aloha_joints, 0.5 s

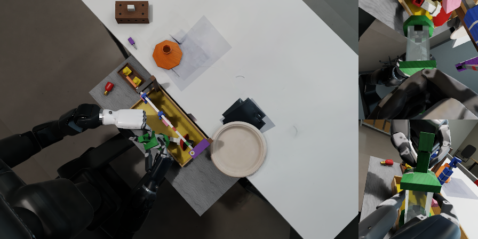R joints -1 -3 20 -14 -25 8 -1, 372 11 88, 33 93 -18, 86 -22 45, 40, tips -14 80 179, -17 138 189, -23 87 125, -40 84 125, -57 84 116. L joints -16 14 -13 -27 32 9 -42, 360 25 130, -5 -89 -45, 90 -24 36, 16, tips 21 100 168, 22 144 173, 26 104 118, 46 107 114, 62 108 107. Camera 437 -63 1102, 6 8 -100, 80 -61 0
[-0.284, 0.240, -0.234, -0.464, 0.566, 0.152, -0.735, 0.17, 0.021, 0.100, 0.168, 0.022, 0.144, 0.173, 0.026, 0.104, 0.118, 0.046, 0.107, 0.114, 0.062, 0.108, 0.107, -0.026, -0.060, 0.343, -0.250, -0.444, 0.142, -0.024, 0.44, -0.014, 0.080, 0.179, -0.017, 0.138, 0.189, -0.023, 0.087, 0.125, -0.040, 0.084, 0.125, -0.057, 0.084, 0.116]

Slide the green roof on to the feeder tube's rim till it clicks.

[-0.276, 0.227, -0.231, -0.466, 0.577, 0.149, -0.727, 0.28, 0.021, 0.099, 0.169, 0.022, 0.144, 0.173, 0.026, 0.104, 0.118, 0.046, 0.107, 0.114, 0.062, 0.108, 0.107, -0.039, -0.075, 0.336, -0.244, -0.422, 0.142, -0.006, 0.00, -0.014, 0.080, 0.179, -0.017, 0.138, 0.189, -0.023, 0.087, 0.125, -0.040, 0.084, 0.125, -0.057, 0.084, 0.116]
